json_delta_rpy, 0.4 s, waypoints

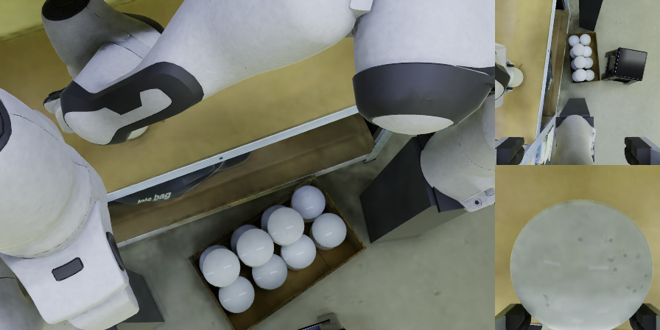R 272 179 579, -17 1 -99, 8 -100 -2, 76. L 8 211 905, 2 1 -100, -99 -13 -2, 78. Camera -130 93 1409, 28 -10 -95, -34 -94 0

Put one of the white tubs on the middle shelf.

{"right": {"position": {"x": 0.5, "y": 5.2, "z": -11.4}, "rotation": {"roll": 0.1, "pitch": 0.3, "yaw": 0.3}, "grip": 0.77}, "left": {"rotation": {"roll": 0.1, "pitch": 0.0, "yaw": 0.0}}}
